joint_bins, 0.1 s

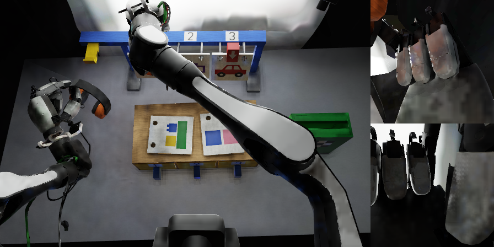R joints 1 -123 119 -57 -47 1, 596 142 246, 4 60 -80, -100 8 1, 25, tips 40 99 68, 43 48 74, 26 76 4, 40 74 -8, 53 73 -26. L joints 64 -74 87 -69 -91 23, 537 356 153, 76 -59 28, 48 79 37, 6, tips 37 -89 67, 36 -56 69, 20 -73 12, 33 -72 -2, 47 -71 -16. Camera 145 -4 862, 35 6 -93, -1 -100 -7

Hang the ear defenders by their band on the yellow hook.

128 128 128 128 128 128 58 128 128 128 128 128 128 128 128 128 128 128 128 128 128 128 121 125 129 117 130 128 0 128 128 128 128 128 128 128 128 128 128 128 128 128 128 128
